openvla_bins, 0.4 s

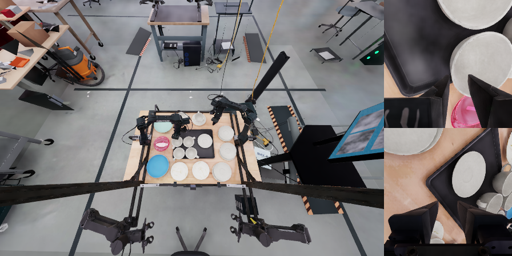R 212 -41 1034, -27 78 56, -43 42 -80, 30. L -132 66 1018, -4 62 78, -22 76 -62, 22. Camera 1055, 0 -41 -91

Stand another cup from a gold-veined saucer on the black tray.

128 128 128 128 128 128 97 127 126 122 127 127 128 101
